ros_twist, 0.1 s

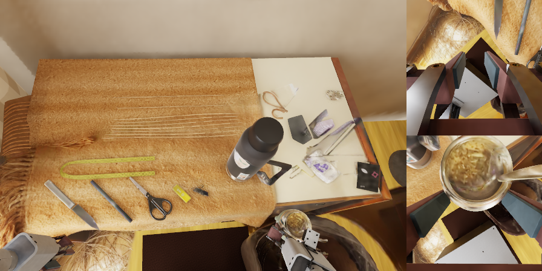R 451 -232 120, 37 -23 -90, -52 -85 1, 72. L 446 309 150, 0 0 -100, 70 -72 0, 29. Camera 448 50 779, 40 -11 -91, -8 -99 9

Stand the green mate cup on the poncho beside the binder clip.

right_twist: {linear: {x: 0.005, y: -0.012, z: -0.001}, angular: {x: 0.02, y: -0.03, z: -0.02}}
right_gripper: {position: 0.032}
left_twist: {linear: {x: 0.000, y: 0.000, z: 0.000}, angular: {x: 0.00, y: 0.00, z: 0.00}}
left_gripper: {position: 0.030}
